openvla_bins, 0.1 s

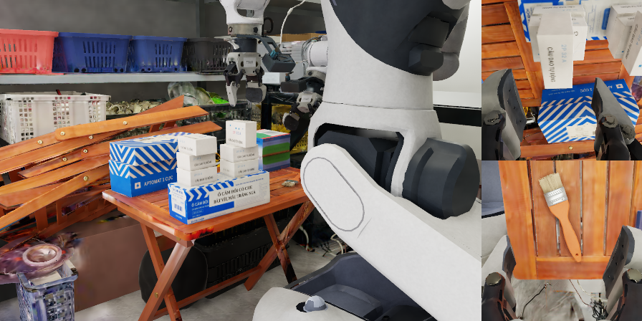R 169 -88 1195, -36 93 -11, -65 -17 74, 81. L 8 -136 959, 0 97 23, -77 14 -62, 59. Camera 334, 0 -97 -22

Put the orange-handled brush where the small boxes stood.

128 128 128 128 127 128 163 128 127 127 128 128 128 122
